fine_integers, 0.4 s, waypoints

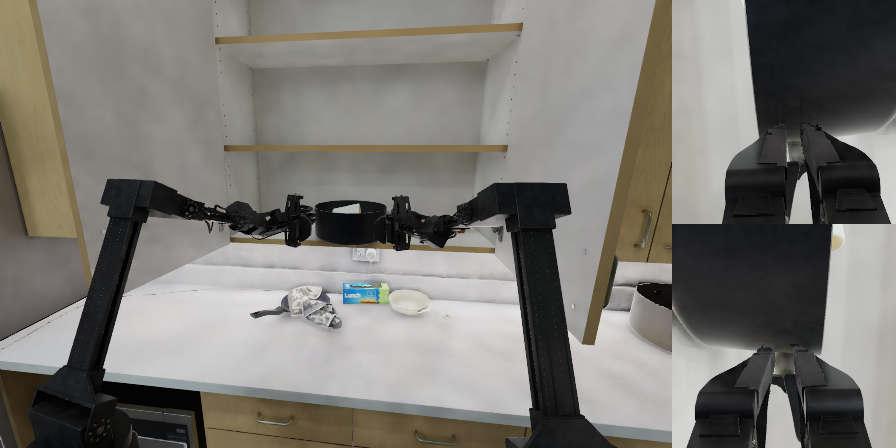R 650 -121 429, 87 47 -10, 9 6 99, 8. L 649 101 432, 86 -50 -10, -7 6 -100, 7. Camera -282 -85 644, 96 12 -24, 12 -99 0
65011,-12109,42929,9825,16614,14898,811,64923,10129,43202,-9449,16803,-15105,735

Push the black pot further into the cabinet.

67608,-9306,42644,9867,16723,15037,0,67607,7728,43324,-9432,16816,-15145,0
